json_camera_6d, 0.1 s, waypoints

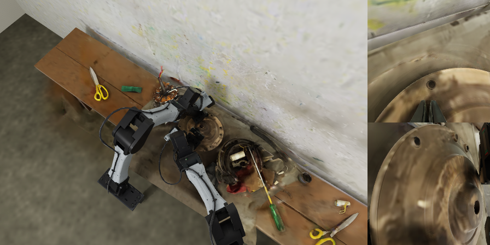R 30 70 1040, 15 -36 92, 59 -72 -38, 98. L 109 -41 1109, 66 11 74, 47 71 -52, 5. Camera 1056, 0 -40 -92
{"right": {"position": [0.030, 0.070, 1.040], "rotation": [-0.796, -0.597, -0.100, 0.585, -0.717, -0.378], "gripper": 0.098}, "left": {"position": [0.109, -0.041, 1.109], "rotation": [0.590, -0.691, -0.418, 0.466, 0.714, -0.523], "gripper": 0.005}}

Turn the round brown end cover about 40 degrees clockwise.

{"right": {"position": [0.039, 0.081, 1.063], "rotation": [-0.784, -0.619, -0.050, 0.587, -0.712, -0.386], "gripper": 0.098}, "left": {"position": [0.099, -0.015, 1.124], "rotation": [0.638, -0.695, -0.332, 0.468, 0.692, -0.550], "gripper": 0.005}}
